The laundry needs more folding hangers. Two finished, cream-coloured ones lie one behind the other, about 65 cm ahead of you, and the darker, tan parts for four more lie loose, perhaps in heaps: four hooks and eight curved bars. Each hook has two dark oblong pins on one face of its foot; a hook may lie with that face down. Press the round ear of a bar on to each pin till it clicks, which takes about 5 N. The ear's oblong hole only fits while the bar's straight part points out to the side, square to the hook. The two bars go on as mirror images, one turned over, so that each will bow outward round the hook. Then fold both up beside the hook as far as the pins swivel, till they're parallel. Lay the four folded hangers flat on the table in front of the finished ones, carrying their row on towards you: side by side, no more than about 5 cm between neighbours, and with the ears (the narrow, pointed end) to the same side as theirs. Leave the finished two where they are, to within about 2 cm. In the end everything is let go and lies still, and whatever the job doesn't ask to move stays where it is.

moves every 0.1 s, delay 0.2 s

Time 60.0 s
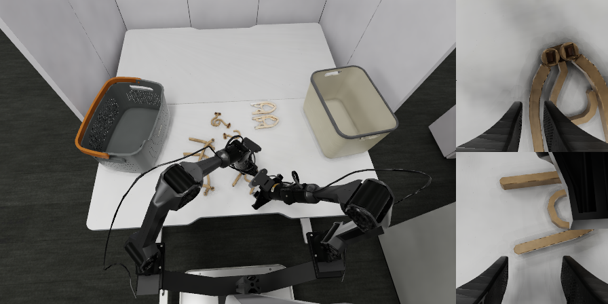C561 R528739338461585535565498576053 L517740363512598517576502435026

R487489505505484496522 L486472535507491496537
R488490505505484496508 L484474539507490495524
R488490504504484496500 L483476541508489495509
R491492504503488497500 L487482533506492496500
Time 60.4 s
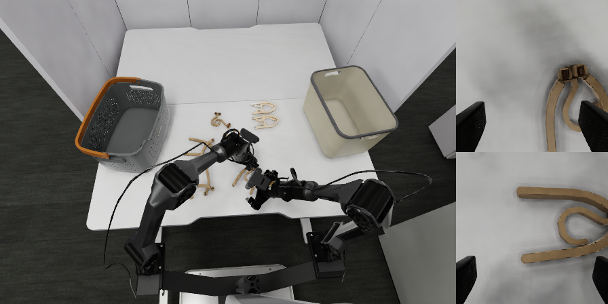C561 R525736338459586532551493585099 L515732370514596523580502440084

R491493505503489497500 L488483534507492496500
R491494505503489497500 L487482537508491495500
R491493506503487496500 L485480542509490494500
R493496505503489496500 L488484534507492495500
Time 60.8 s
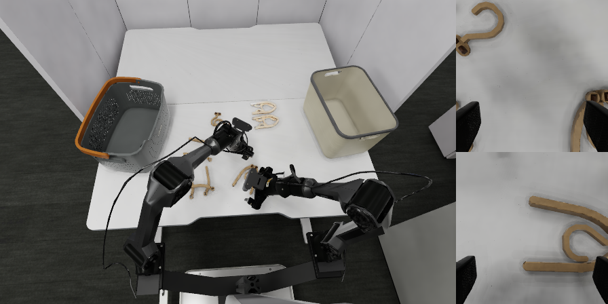C561 R522734338458586528538488592099 L510727380515594531585503448089

R494498505502489496500 L485486535508491495500
R494499505502488495500 L484487538508490495500
R493498505503486494500 L483486543509490495500
R494499504502490495500 L486490535507492496500
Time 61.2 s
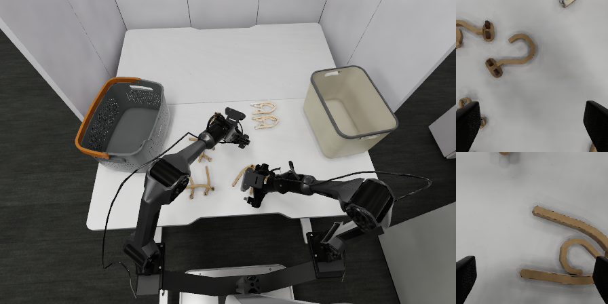C561 R520732339457587525525484595099 L505721391517590540590503456089

R495499505502489495500 L484494535507492496500
R495500505502487494500 L482496537508491496500
R495499505502485494500 L481495541509490495500
R495499506503482492500 L487497530506493497500
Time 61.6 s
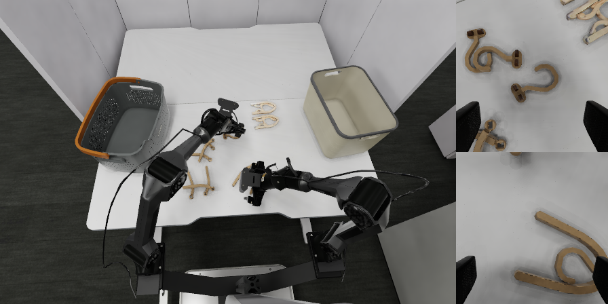C561 R519731340459588522512481597099 L501717401517585549594502465089

R495500507503479491500 L491500519503496498500
R496501508504477489500 L495502509
R497501509503477489500 L498503505
R499502510503477489500 L498503505
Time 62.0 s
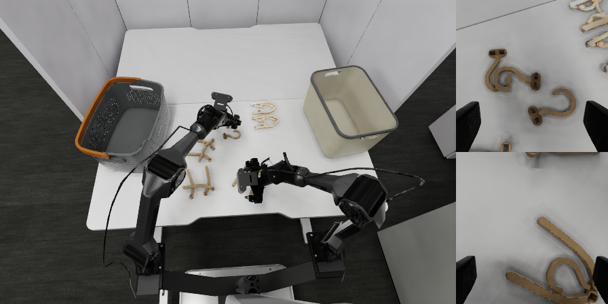C561 R517730341462591517491478597099 L497715409515582556596501472089

R500503510502477488500 L498503505
R501504510502477488500 L499503504
R502505511502477488500 L500502502
R504506511501477488500
